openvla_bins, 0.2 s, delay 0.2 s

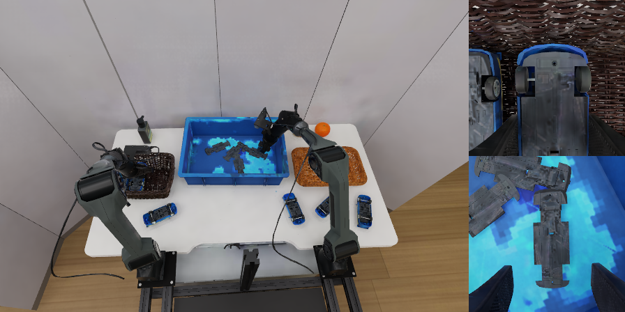R 124 -52 1148, -35 39 85, 43 -74 51, 61. L -397 79 1069, 0 33 95, 100 -1 0, 49. Camera 1018, 0 -55 -84

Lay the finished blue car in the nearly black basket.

128 128 128 128 128 128 159 128 130 130 128 129 128 99
